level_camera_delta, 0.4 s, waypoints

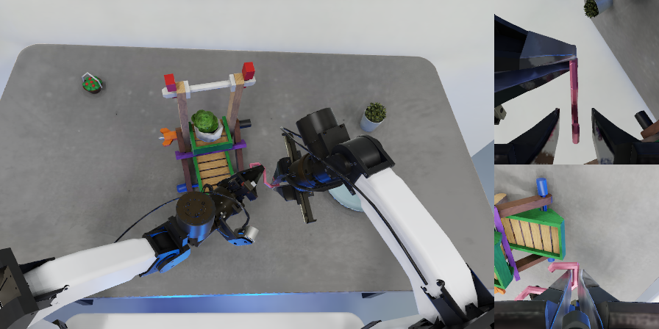R 108 630 299, -38 90 19, 24 30 -92, 5. L 64 619 323, 66 12 74, -38 91 19, 27. Camera 842, 7 88 48, 100 -8 0

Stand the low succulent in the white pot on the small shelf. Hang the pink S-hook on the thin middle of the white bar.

R500500500500500500495 L506499507500500500501
